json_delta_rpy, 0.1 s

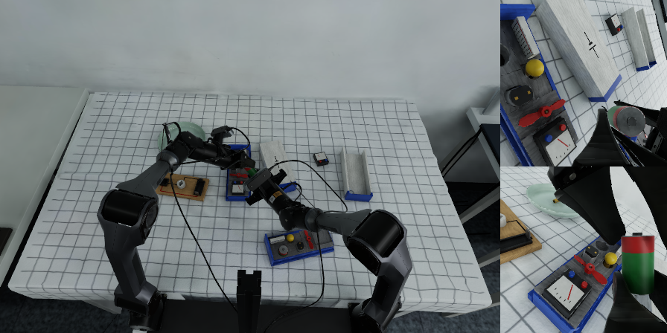R 379 22 112, 80 48 -37, 59 -74 31, 26. L 394 52 148, 19 -74 -65, -33 -67 67, 48. Camera -133 21 928, 55 2 -83, 5 -100 1

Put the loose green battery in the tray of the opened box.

{"right": {"grip": 0.19}, "left": {"position": {"x": 0.4, "y": 0.1, "z": 0.5}, "rotation": {"roll": -0.3, "pitch": 0.0, "yaw": 0.0}, "grip": 0.42}}
